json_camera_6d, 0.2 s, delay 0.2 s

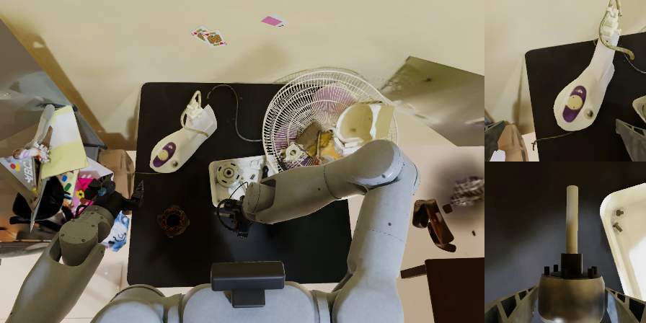R -10 168 1262, -27 27 93, 18 -93 32, 44. L -311 53 1123, 17 -54 83, 97 23 -5, 83. Camera 1334, 1 -33 -94
{"right": {"position": [-0.010, 0.168, 1.262], "rotation": [-0.947, -0.254, -0.199, 0.181, -0.929, 0.324], "gripper": 0.044}, "left": {"position": [-0.311, 0.053, 1.123], "rotation": [0.163, -0.811, -0.562, 0.973, 0.227, -0.046], "gripper": 0.083}}

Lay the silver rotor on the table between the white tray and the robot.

{"right": {"position": [-0.008, 0.197, 1.289], "rotation": [-0.946, -0.256, -0.200, 0.183, -0.929, 0.323], "gripper": 0.000}, "left": {"position": [-0.311, 0.053, 1.123], "rotation": [0.163, -0.811, -0.562, 0.973, 0.227, -0.046], "gripper": 0.083}}
